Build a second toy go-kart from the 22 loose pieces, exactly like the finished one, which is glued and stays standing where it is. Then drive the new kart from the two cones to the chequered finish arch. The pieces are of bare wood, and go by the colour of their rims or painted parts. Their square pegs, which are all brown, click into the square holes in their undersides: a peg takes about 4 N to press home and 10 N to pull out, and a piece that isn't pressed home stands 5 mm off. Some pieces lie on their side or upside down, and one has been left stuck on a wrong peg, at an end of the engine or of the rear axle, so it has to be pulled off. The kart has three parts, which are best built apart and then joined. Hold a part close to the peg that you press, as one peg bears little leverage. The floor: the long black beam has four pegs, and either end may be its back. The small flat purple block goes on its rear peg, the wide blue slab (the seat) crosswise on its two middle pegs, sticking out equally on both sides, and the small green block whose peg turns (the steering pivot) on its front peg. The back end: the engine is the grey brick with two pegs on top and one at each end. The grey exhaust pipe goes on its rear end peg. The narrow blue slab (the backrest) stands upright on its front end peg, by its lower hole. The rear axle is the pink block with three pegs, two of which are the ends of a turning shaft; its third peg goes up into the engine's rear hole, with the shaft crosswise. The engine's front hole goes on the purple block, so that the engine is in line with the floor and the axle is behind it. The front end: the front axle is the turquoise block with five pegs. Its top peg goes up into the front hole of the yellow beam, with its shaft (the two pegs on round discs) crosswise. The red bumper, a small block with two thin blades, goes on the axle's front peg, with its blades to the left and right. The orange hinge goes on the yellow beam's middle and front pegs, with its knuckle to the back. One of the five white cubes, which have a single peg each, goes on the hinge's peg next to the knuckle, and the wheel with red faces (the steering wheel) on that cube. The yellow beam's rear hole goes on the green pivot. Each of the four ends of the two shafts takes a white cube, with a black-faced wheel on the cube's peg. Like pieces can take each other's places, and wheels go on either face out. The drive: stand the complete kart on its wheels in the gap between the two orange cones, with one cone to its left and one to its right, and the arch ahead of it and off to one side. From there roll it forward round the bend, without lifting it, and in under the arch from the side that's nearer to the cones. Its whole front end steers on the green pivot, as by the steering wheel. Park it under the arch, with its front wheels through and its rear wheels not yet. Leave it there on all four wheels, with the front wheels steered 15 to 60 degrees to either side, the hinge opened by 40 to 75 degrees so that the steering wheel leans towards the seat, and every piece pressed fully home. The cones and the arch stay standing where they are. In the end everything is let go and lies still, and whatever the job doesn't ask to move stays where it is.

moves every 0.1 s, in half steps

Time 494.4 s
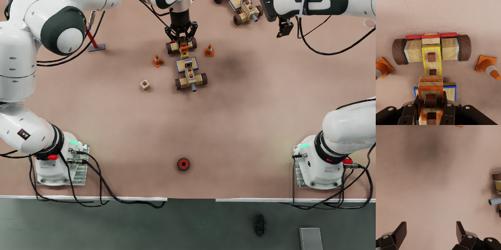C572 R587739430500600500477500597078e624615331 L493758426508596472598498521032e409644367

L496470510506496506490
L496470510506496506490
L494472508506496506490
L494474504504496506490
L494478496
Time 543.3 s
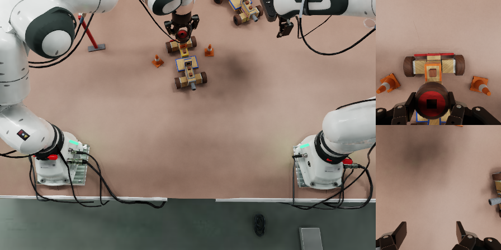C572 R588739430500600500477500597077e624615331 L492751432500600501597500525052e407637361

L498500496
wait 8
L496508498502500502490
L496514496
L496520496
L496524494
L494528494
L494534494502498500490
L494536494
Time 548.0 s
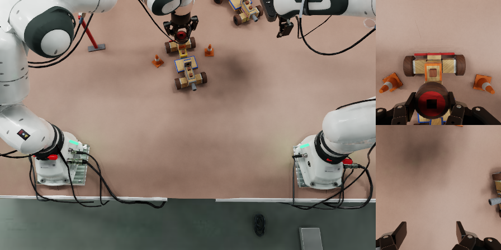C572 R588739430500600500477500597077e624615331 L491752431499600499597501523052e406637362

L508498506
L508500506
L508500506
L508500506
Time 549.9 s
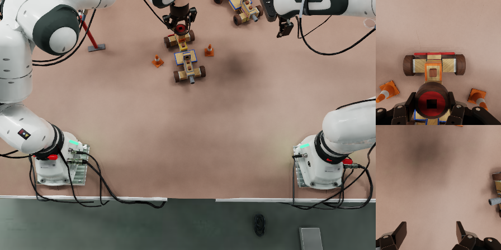C572 R588739430500600500477500597077e624615331 L490752441501600498594500533052e407641366

L481504572502462502490
L481502570500462502490
L479502568500460502490
L479502566502460502490
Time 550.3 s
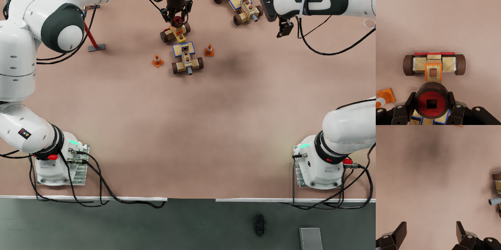C572 R588739430500600500477500597077e624615331 L486752452501600498587500549052e408646370

L477502564502458502490
L477502560502458502490
L473502556502458502490
L471502555502458502490
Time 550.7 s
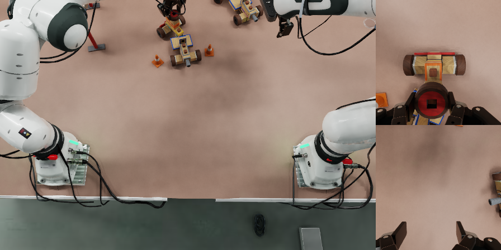C572 R588739430500600500477500597077e624615331 L482752460501600498577500564052e408649373

L465502555502458502490
L463502553500456502490
L459502551500456502490
L455502551502458502490
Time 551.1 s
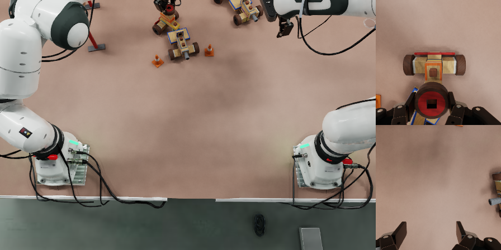C572 R588739430500600500477500597077e624615331 L476752468502600498563500578052e407652375

L451502549502458502490
L449502547502458502490
L445502545500458502490
L443502543500460502490
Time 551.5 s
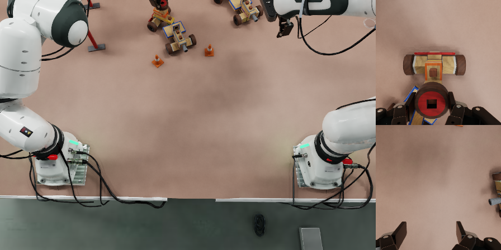C572 R588739430500600500477500597077e624615331 L469752474502600499548500588051e405653377

L441502539500460504490
L441502537502458504490
L439502533502458504490
L437502529502458502490
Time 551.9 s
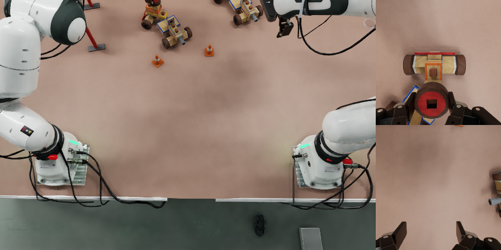C572 R588739430500600500477500597077e624615331 L460752480502600499531500595051e403653379

L432502525502460502490
L428504521502460502490
L424504517502460504490
L420502511502460504490
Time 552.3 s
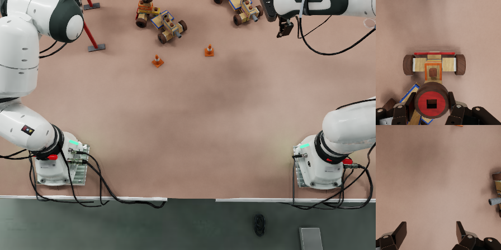C572 R588739430500600500477500597077e624615331 L451752485502600499514501599051e400653380

L418502505502460502490
L414502498502460502490
L410502494502460502490
L410502488502460502490
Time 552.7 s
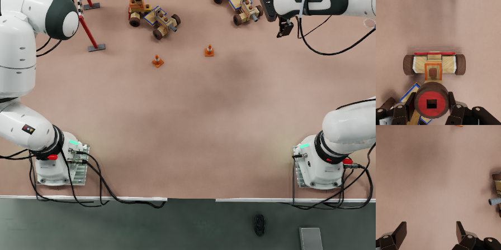C572 R588739430500600500477500597077e624615331 L440752487502600499497501600051e397651380

L410502484502460502490
L410502478502460502490
L408502474500462502490
L407502470500462502490
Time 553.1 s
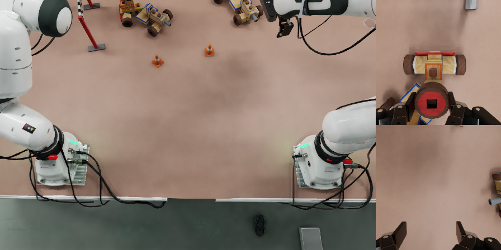C572 R588739430500600500477500597077e624615331 L429752488502600500481501598051e394647379

L409502466500462502490
L417502463502464502490
L431502463502470502490
L443502461502476502490
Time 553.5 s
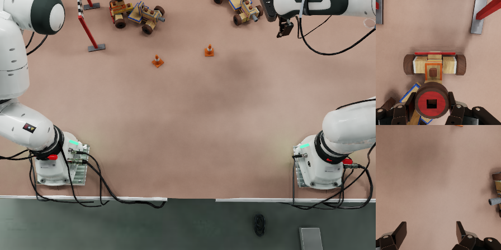C572 R588739430500600500477500597077e624615331 L419752486502600500468501595051e391643377

L451502463500480502490
L457502465500482502490
L461502467500484502490
L467502469500486502490
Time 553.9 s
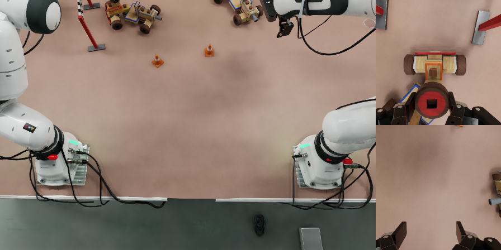C572 R588739430500600500477500597077e624615331 L415752485502600500463501593051e389641376

L469502469502488502490
L469502469502490502490
L467502467500490502490
L467502467500490502490
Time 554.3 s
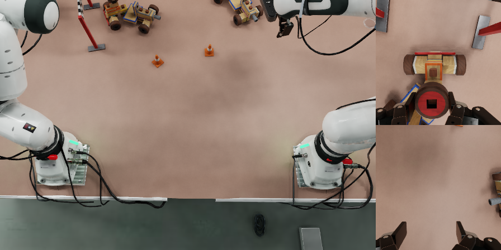C572 R588739430500600500477500597077e624615331 L412752484502600500461501592051e389640375

L473502468500490502490
L477502472500492502490
L482502474500492502490
L484502474500492502490
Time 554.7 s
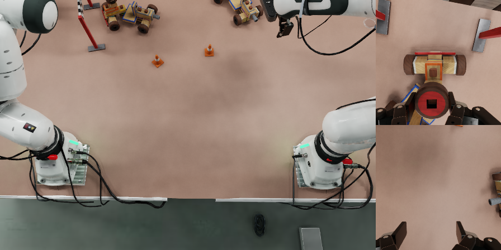C572 R588739430500600500477500597077e624615331 L411752483502600500461501592051e388639374

L484502474500492502490
L486502476500494502490
L488502478
L492502484
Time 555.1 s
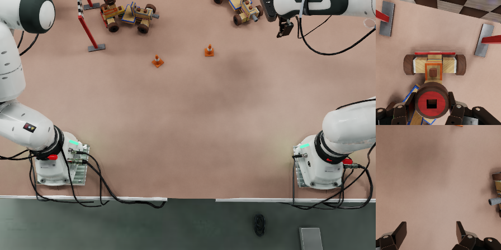C572 R588739430500600500477500597077e624615331 L409752481502600500458501591051e387637373

L496502490
hold
hold
L500502504
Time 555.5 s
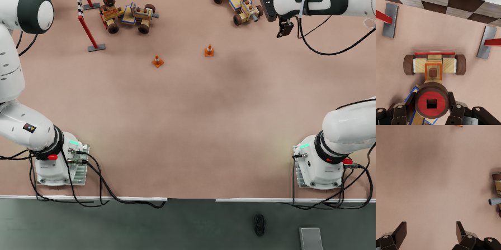C572 R588739430500600500477500597077e624615331 L409752479502600500458501591051e387636372

L498502506
L498502506
L498502506
L498502506
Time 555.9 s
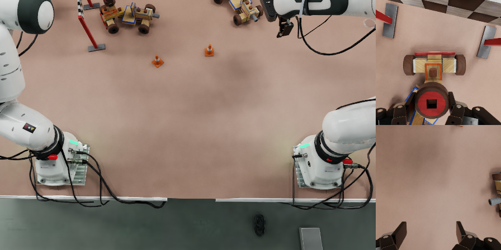C572 R588739430500600500477500597077e624615331 L410752479502600500458500591051e388636372

L498502506
L498502506
L498502506
L498502506
L500502506
L500502506
L500502504
L502502504
L502502504
L494502498
L486500492502500498490
L472500485
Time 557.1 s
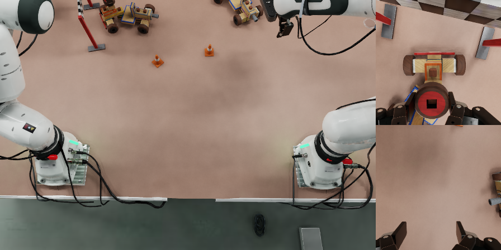C572 R588739430500600500477500597077e624615331 L409752480501600501458500591051e387636372

L460500477502504498490
L447500467500508500490
L439500457498514502490
L443498453494518514490
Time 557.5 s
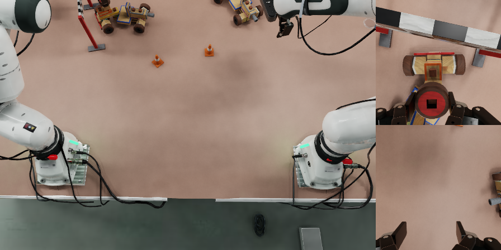C572 R588739430500600500477500597077e624615331 L402752479499600500459499591051e386635372

L451498455490520524490
L467498457487520532490
L479498458485520536490
L487500464485516540490
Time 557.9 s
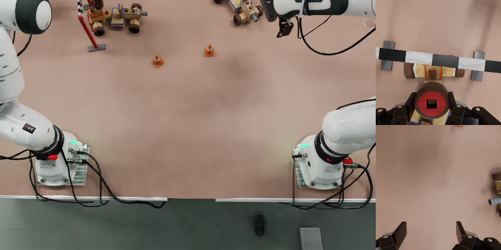C572 R588739430500600500477500597077e624615331 L396751475483598496469498595051e388635371

L491504472485516540490
L492506484487516542490
L490506488487516542490
L488506490487516544490
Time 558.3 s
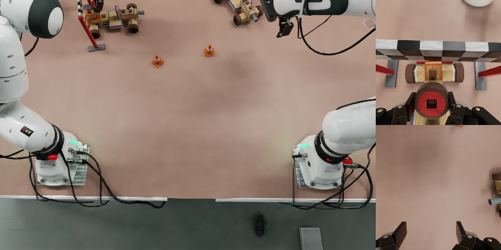C572 R588739430500600500477500597077e624615331 L395752472462592493477498597051e394638372

L488506490489516544490
L486508488491516544490
L486508486491518542490
L484508484493518542490
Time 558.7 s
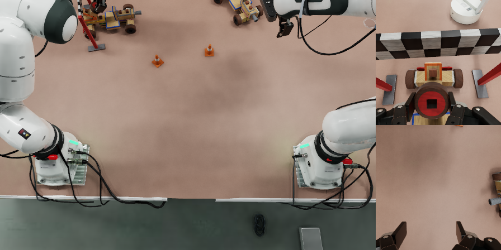C572 R588739430500600500477500597077e624615331 L394753471442581494487498599051e401644373

L482510482493520542490
L478510478495522540490
L476510476495524538490
L469510473497526534490
